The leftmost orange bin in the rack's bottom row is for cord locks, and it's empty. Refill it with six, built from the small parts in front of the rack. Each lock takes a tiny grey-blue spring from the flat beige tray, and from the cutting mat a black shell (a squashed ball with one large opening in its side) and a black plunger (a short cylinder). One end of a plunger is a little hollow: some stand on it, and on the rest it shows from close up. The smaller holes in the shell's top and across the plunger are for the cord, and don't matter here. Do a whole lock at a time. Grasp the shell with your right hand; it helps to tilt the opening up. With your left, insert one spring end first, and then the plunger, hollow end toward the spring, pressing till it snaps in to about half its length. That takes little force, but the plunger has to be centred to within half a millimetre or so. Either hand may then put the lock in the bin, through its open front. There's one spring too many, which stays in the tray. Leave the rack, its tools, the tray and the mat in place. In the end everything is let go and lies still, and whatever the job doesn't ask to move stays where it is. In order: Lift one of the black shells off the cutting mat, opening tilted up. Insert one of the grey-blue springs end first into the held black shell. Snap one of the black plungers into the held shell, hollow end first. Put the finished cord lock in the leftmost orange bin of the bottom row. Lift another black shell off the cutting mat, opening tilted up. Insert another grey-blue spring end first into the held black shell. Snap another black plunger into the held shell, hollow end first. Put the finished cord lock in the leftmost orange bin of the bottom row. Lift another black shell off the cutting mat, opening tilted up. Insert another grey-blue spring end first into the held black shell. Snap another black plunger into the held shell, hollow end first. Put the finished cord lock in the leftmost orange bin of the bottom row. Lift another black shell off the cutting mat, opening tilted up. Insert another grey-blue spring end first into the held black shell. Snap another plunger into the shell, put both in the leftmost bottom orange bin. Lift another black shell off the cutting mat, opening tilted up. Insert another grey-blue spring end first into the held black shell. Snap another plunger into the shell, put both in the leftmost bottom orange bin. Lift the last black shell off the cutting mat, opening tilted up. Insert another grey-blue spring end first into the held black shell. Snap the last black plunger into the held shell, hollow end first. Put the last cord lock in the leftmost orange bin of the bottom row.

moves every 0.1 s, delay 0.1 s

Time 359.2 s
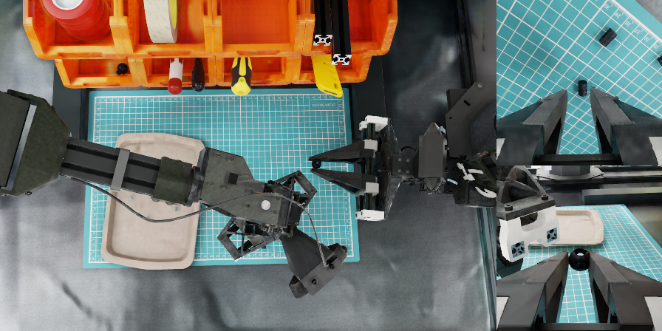C579 R529674285401499510510501599014 L511693266499600500422499437014

L496512500
L496514500
L496515501
L496517501
L495517501
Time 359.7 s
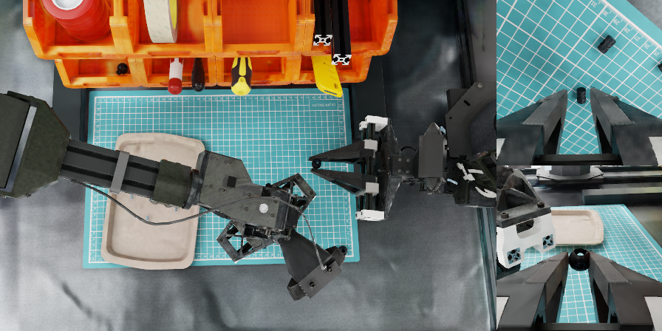C579 R529674285401499510510501599014 L512694265501600500422500437014

L495516502501500503500
L495515502501500503500
L495515502501500503500
L494515501501501503500
L494515501501501504500
L495513502501500503500
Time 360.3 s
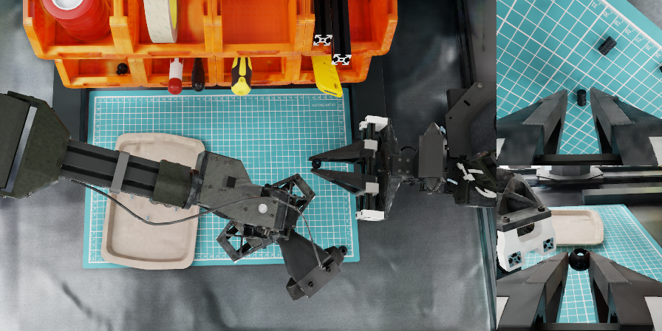C579 R529674285401499510510501599014 L511696265501600500422500438014

L497508501
L498504501
L499503500
hold
hold
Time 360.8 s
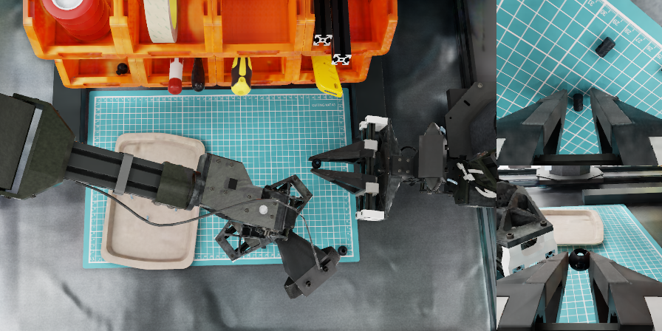C579 R529674285401499510510501599014 L510698265498600501422499438014

hold
hold
L501499499
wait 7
L502499500
hold
hold
hold
hold
L500500499500500500485
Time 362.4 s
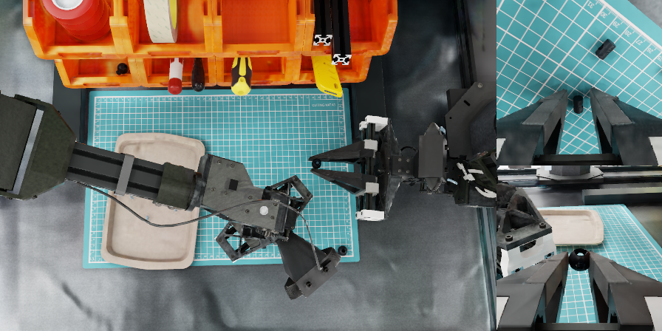C579 R529674285401499510510501599014 L511699265498600501422499438014

L500500500500500500485
L500500500500500500495
L500500500500500500495
L500500500500500500495
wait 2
L501488500498498494495
L501477500497495487495
L499474502495493482495
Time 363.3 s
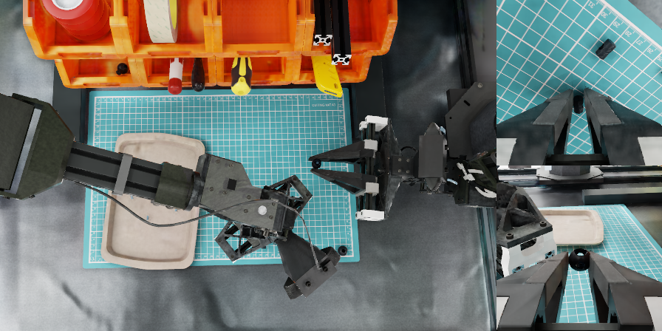C579 R529674285401499510510501599014 L511698265501600500423501437006

L497474505494492480495
L495479507494491480495
L494482511494490480495
L494483512493490480495
L494484513493490480495
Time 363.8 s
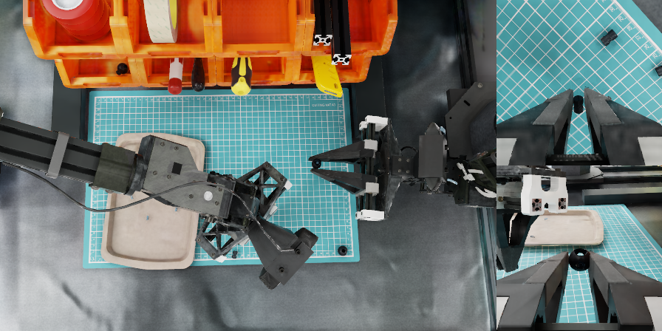C579 R529674285401499510510501599014 L509691266530595494434516427006

L493485509493491480495
L493485506492492480495
L493485500491494480495
L493486497491495480495
L492486494491496480495
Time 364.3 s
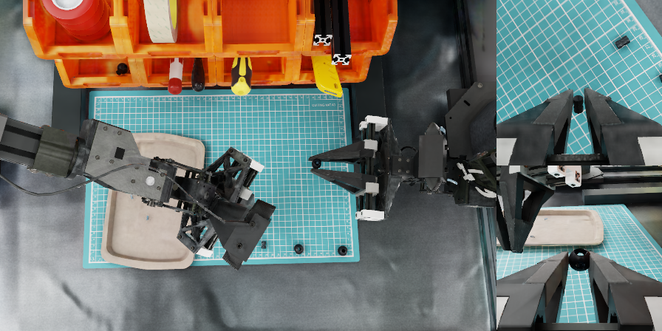C579 R529674285401499510510501599014 L507686268555583489449523417006

L491487492490497480495
L490487491490498480495
L490487493490496481495
R486504498 L490488502489493483495
R471507496499501499490 L491488510489493484495
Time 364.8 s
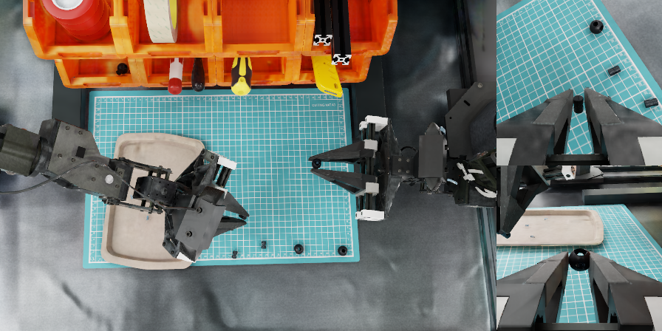C579 R529674285401499510510501599014 L505681265577561482461523411006

R469508497 L492493512492495488495
R467508498 L492494519493494489495
R463508496500502500490 L492493525493492488495
R467507497 L493494524493493490495
R467506496501500499490 L492494524493493490495
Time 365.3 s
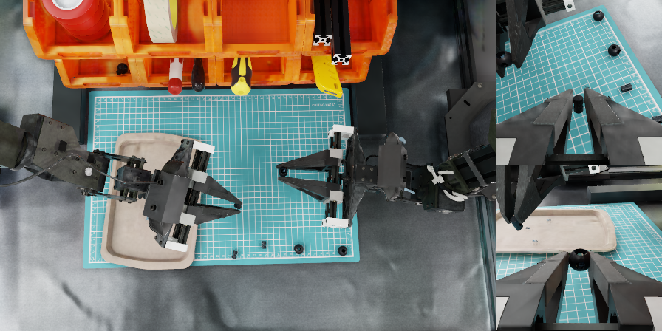C579 R516678282401501511511501599014 L503676270590540483475516405006

R468506496 L492495523494494490495
R470505498501500499490 L492497522495494491495
R476503499 L492501518496495494495
R485500500 L496504517494495492495
R492498501 L500506515492496490495
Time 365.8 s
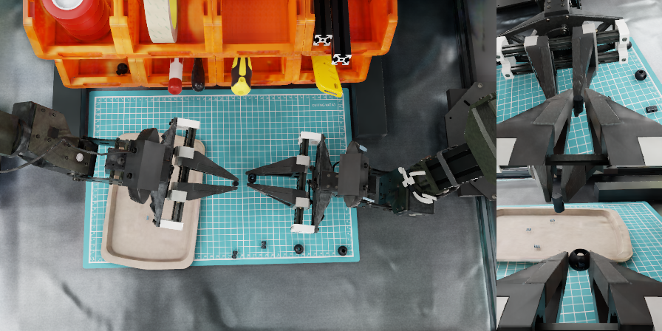C579 R505681281401504511511499599014 L502671277596523488485510402006

R495497501 L500507514494496492495
R496497501 L501508509496498494495
R496497501 L502509505496499494495
R496497501 L504508503496499494495
R497497502 L506506504496499494495
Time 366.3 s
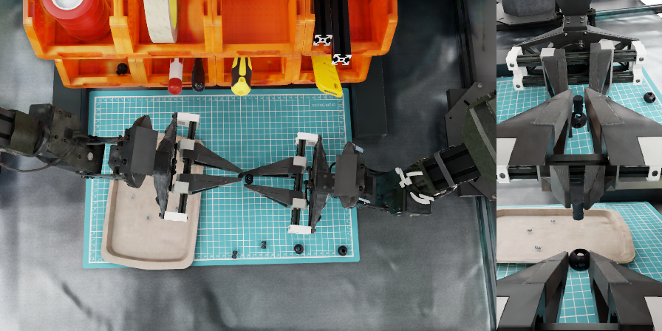C579 R504681281401504511511499599014 L504671280599509489489503401006

R498498501 L506506503497499494495
R499499501 L504506503498499495495
L501506504
L499506504
L499506504
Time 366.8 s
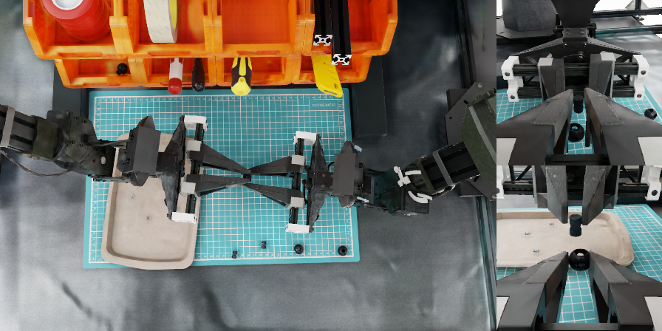C579 R504681281401503511511499599014 L506672280599501490490500401006

L498505504
L498505504
L498504504
L498503502
L498503500
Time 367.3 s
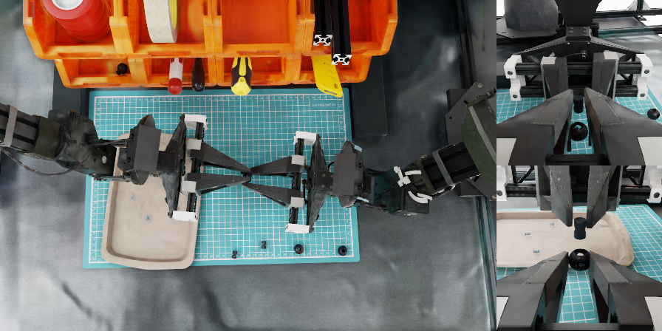C579 R504681281401503511511499599014 L506672280600501490490500400006

L498503500
L498503500
L499502500
hold
hold
